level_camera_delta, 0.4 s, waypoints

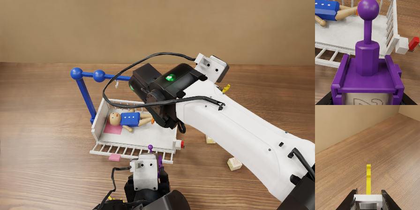R 125 426 368, 67 40 63, 69 -3 -72, 22. L -31 578 222, 10 51 85, 99 -15 -2, 42. Camera 703, -3 80 61, 100 4 0

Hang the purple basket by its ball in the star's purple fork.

R502491504505502498489 L558473516523507505488
